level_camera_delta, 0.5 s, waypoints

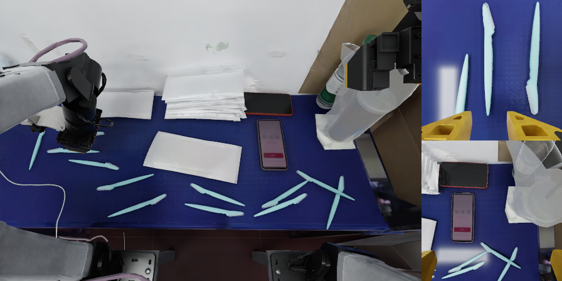R 271 241 231, -1 88 47, 100 0 1, 94. L -339 468 242, -49 87 1, 2 1 100, 27. Camera 541, -1 89 45, 100 1 0

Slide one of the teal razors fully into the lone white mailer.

L468565499497498510499
